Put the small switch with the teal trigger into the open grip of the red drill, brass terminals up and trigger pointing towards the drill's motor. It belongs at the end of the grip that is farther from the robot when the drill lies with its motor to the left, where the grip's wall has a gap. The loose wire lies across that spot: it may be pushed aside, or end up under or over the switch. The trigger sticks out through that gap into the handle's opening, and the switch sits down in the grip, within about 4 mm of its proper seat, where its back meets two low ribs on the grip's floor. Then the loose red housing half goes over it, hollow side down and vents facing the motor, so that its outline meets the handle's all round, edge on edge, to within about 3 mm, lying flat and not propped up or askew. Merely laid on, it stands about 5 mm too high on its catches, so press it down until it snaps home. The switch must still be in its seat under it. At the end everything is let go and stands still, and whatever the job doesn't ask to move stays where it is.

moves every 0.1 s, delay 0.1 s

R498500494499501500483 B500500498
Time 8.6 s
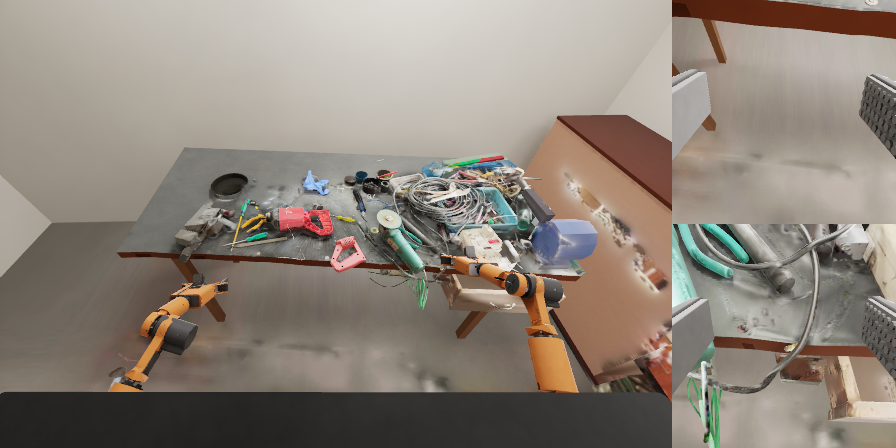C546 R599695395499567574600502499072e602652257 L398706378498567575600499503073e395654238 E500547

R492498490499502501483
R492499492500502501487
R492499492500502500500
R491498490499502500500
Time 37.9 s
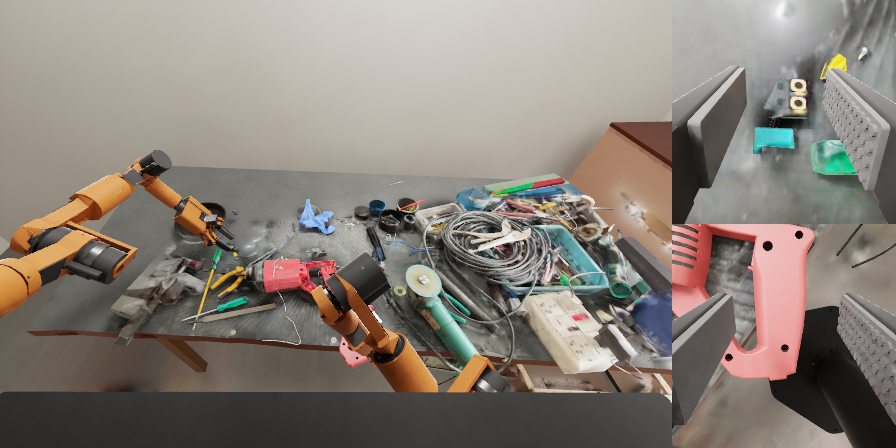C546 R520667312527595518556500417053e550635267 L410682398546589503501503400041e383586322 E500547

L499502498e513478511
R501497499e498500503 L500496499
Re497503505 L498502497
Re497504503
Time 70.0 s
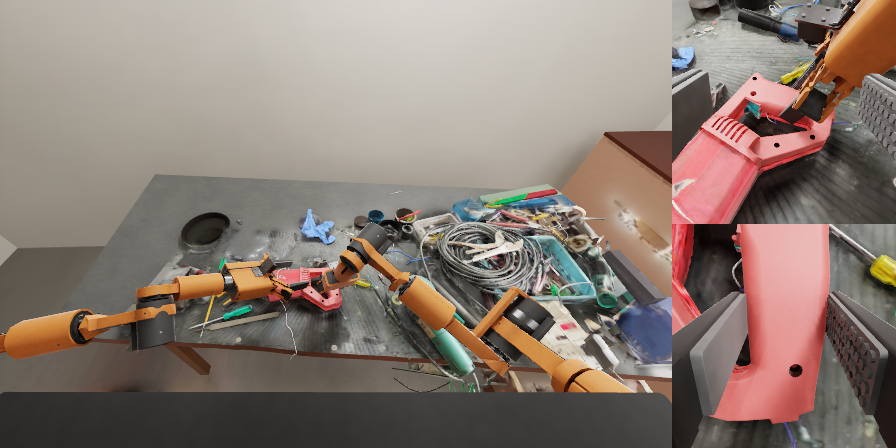C547 R496689364488593536596501529040e572628298 L476653354567556549559500419071e349615286 E500547

R500502500498500499490
R500502500
R500502500
hold
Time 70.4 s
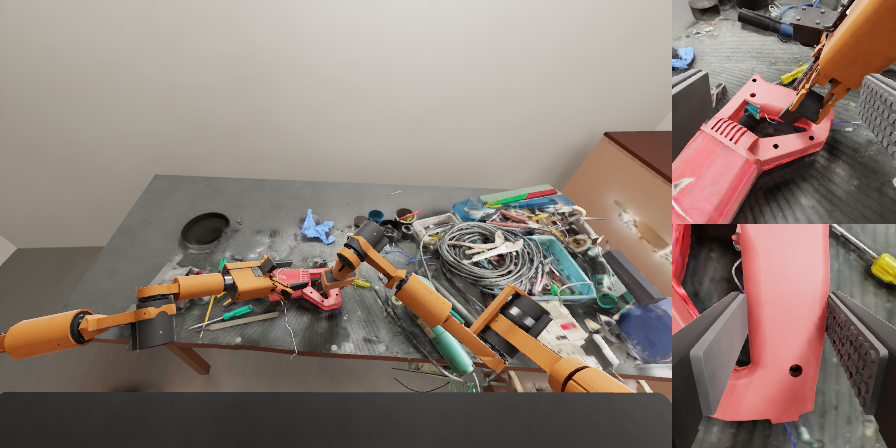C547 R496689364489593534596500529040e571627299 L476653354567556549559500419071e349615286 E500547

hold
hold
hold
hold
R500500500500500500514
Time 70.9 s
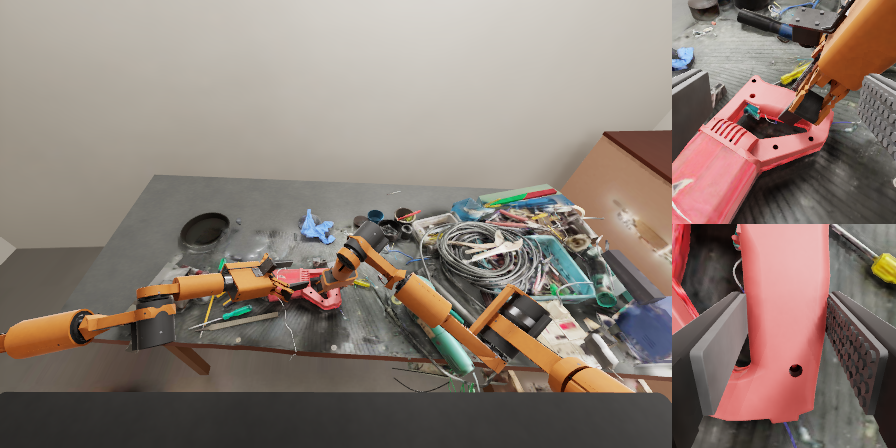C547 R496689364489593534596500529040e571627299 L476653354567556549559500419071e349615286 E500547

R500500500500500500512
R500500499500500500510
hold
hold
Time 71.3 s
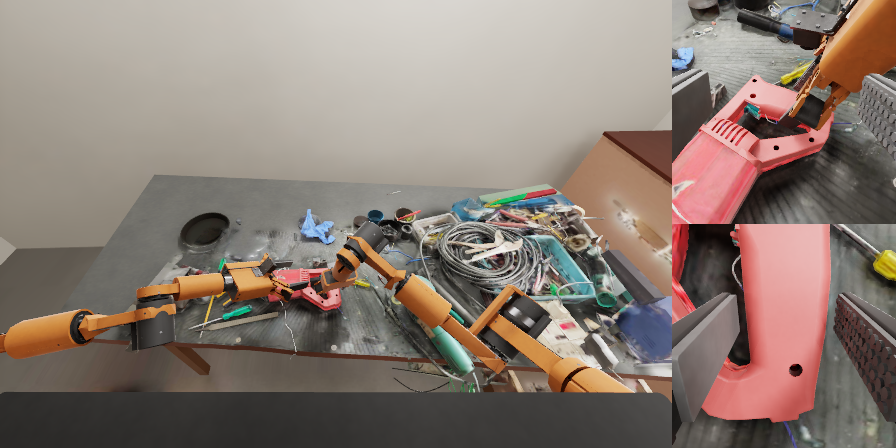C547 R496690364489593534596500529050e571627299 L476653354567556549559500419071e349615286 E500547

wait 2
R500496500
R500492500
R502484499
R503478498
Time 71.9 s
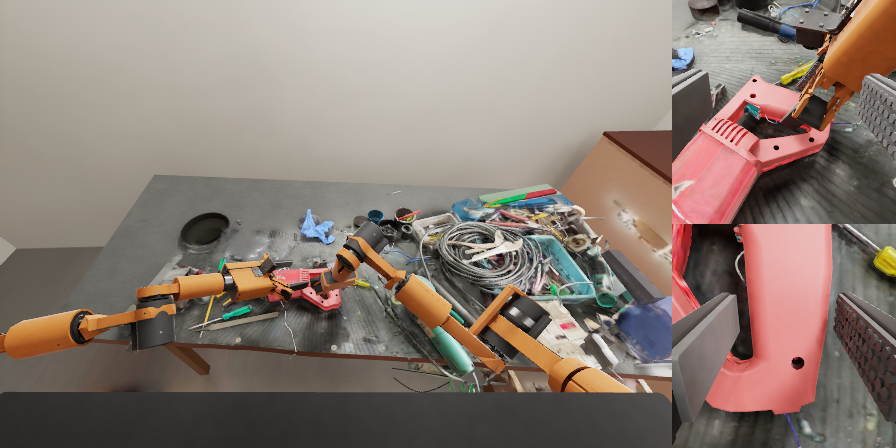C547 R496687362489594534596500529050e571627299 L476653354567556549559500419071e349615286 E500547

R509472495
R514469491
R519470489
R521472487
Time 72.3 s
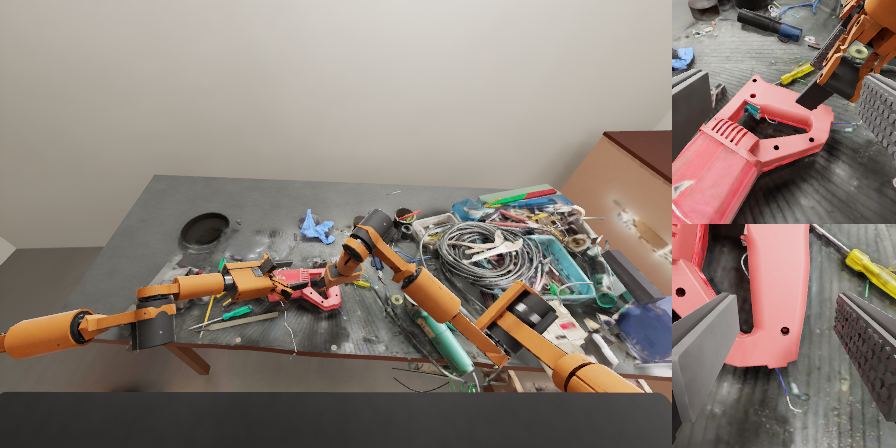C547 R500675359489594534596501529050e574626301 L476653354567556549559500419071e349615286 E500547

R517480490
R510487494
R505494497e499503496
R502498499e498503496
